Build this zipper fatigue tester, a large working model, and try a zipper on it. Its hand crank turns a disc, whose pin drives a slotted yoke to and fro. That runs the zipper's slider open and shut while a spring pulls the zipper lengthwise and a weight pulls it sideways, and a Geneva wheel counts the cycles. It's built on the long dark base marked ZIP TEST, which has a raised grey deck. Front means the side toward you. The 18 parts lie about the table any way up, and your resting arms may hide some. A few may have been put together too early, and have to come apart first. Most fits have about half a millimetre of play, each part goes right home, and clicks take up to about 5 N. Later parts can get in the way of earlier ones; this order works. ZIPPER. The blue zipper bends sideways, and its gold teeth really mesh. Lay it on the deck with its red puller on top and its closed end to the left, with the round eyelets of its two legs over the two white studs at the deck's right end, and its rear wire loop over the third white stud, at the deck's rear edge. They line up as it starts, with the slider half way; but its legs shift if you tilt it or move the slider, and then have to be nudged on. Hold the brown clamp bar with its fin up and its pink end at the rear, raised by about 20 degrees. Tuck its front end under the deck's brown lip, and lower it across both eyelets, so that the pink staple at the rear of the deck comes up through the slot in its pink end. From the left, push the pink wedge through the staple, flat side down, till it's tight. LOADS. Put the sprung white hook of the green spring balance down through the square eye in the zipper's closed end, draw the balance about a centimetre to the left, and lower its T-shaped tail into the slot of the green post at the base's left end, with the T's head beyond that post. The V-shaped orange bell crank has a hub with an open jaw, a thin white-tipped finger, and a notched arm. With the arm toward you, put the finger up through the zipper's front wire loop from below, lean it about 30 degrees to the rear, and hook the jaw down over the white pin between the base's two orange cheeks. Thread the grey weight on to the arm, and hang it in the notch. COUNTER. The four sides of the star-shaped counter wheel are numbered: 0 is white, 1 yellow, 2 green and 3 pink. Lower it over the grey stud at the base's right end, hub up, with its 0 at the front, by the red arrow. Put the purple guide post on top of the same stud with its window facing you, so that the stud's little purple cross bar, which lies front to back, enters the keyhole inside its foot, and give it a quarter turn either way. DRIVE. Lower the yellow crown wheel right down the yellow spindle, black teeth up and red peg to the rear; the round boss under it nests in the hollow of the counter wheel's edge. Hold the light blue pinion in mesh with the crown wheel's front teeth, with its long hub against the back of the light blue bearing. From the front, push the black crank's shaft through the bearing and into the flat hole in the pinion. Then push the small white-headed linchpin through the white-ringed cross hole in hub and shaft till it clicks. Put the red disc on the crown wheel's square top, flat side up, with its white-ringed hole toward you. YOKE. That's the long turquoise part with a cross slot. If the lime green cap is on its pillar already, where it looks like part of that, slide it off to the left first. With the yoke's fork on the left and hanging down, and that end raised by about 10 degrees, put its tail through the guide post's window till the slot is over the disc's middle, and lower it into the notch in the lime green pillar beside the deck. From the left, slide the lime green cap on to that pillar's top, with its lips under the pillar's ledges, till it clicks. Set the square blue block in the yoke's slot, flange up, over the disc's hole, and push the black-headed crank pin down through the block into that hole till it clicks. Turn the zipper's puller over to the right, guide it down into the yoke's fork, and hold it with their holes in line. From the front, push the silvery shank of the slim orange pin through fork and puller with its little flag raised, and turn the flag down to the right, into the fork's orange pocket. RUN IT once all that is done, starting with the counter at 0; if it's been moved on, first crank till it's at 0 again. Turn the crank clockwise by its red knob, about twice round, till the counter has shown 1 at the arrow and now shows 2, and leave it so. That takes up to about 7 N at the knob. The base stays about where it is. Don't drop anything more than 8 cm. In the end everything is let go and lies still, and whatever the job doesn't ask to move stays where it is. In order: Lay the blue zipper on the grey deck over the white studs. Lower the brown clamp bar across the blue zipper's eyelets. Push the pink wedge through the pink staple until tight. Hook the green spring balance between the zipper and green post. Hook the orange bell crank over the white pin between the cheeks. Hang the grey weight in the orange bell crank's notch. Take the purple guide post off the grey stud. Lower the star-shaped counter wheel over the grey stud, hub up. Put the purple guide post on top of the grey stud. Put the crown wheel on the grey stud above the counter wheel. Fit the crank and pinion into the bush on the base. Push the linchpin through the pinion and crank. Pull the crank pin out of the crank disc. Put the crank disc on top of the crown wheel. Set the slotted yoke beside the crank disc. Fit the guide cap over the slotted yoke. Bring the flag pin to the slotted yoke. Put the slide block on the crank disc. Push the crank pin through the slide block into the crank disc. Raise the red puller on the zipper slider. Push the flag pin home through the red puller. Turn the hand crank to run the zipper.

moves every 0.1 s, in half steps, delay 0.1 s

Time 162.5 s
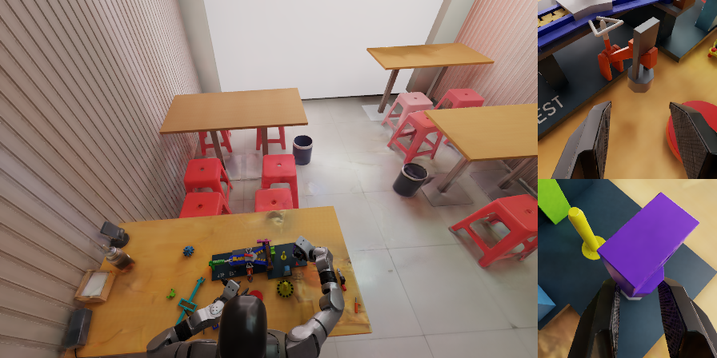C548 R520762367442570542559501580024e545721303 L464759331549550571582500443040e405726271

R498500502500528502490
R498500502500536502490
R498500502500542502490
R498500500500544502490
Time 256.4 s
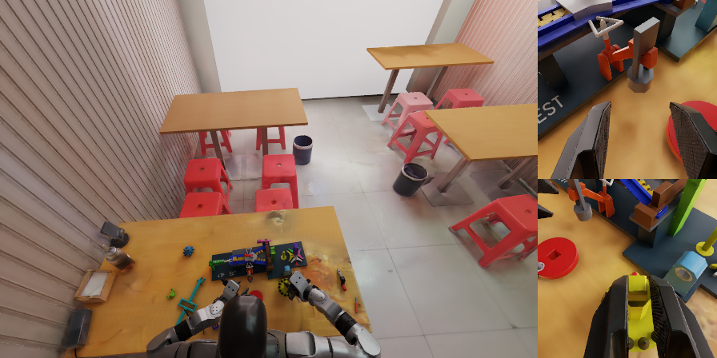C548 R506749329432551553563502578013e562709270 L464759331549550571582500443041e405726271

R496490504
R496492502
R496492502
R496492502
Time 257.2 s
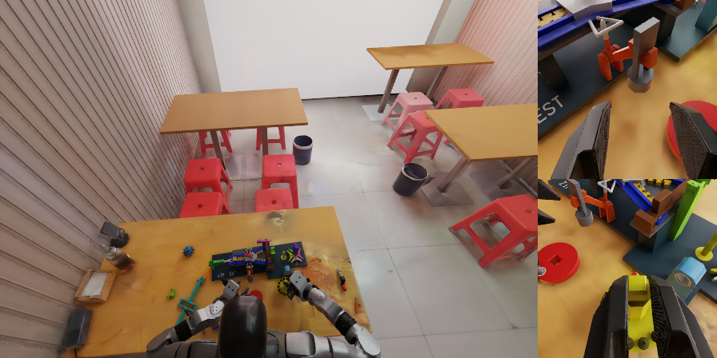C548 R506748330432550554562502578013e562709270 L464759331549550571582500443041e405726271

hold
R500486496504504502490
R499470490508508505490
R493442514511524513490
R487420543515540519490
R490430555509546519490
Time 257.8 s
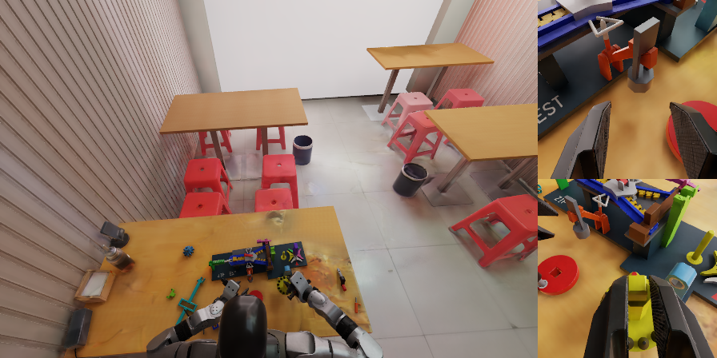C548 R506742331435544563570502571013e562708269 L464759331549550571582500443041e405726271

R496456550499546516490
R503480544491544509490
R507496541486542505490
R513510537482542501490
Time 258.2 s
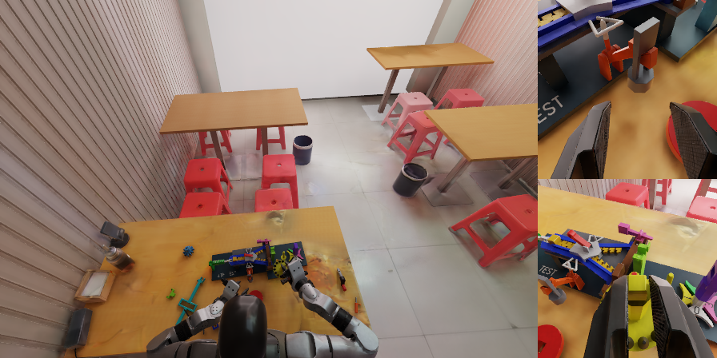C548 R504730342451534580587506550013e562710277 L464759331549550571582500443041e405726271

R517520537480542497490
R523532540479540488490
R525536542479538484490
R523542540483528485490
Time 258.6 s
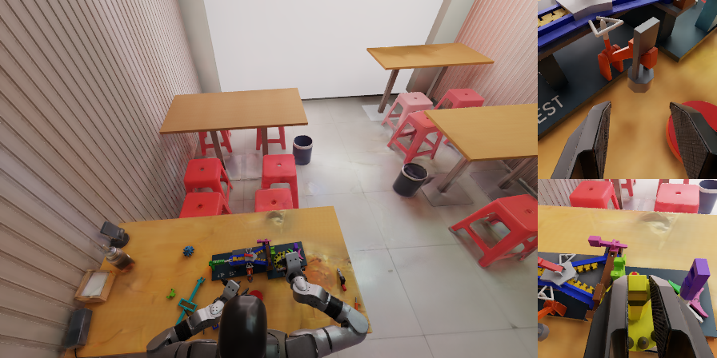C548 R505730350472541587596509527013e558714288 L464759331549550571582500443041e405726271

R519542538487518487490
R513530535493510491490
R507512537500506494490
R503506534502502494490
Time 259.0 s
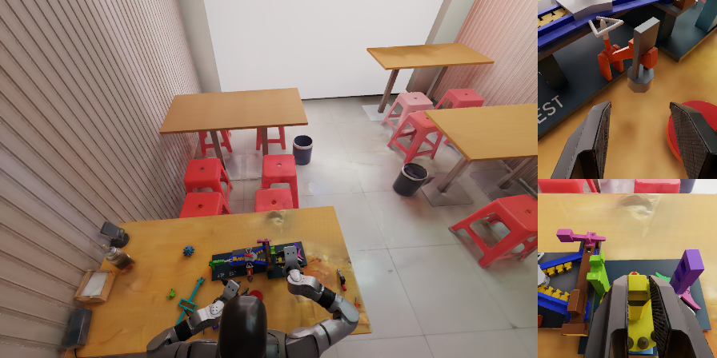C548 R506736356482549585598507517013e554717295 L464759331549550571582500443041e405726271

R499502534
R499502534
R499500536e481514519
R501500536502502498490e479516518
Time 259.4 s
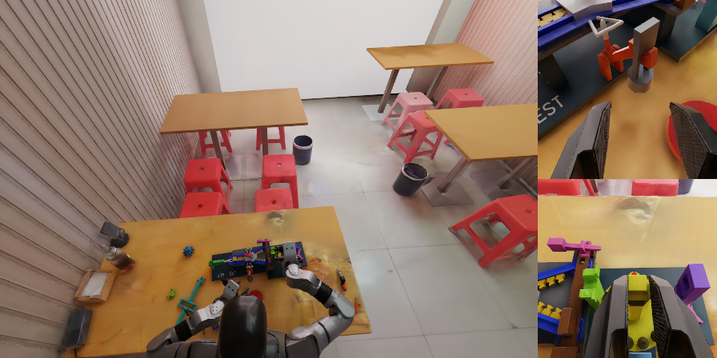C548 R506738361483549585598506516013e551719298 L464759331549550571582500443041e405726271

R501496536
R506490527504502496490
R505490516504502496490
R505492508504502496490
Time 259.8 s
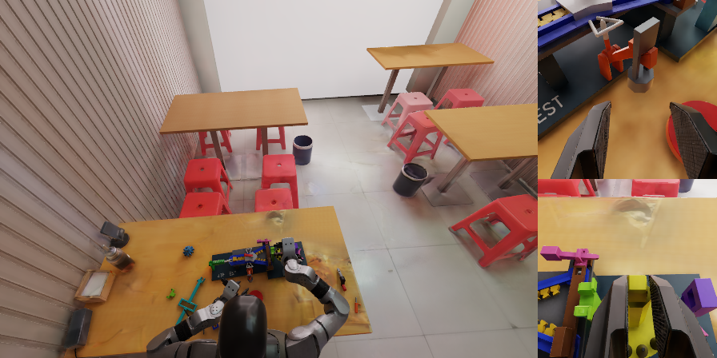C548 R505739365483550585599506516013e548721300 L464759331549550571582500443041e405726271

R503492508506502496490
R504490506506500498490
R504490506
R506492506
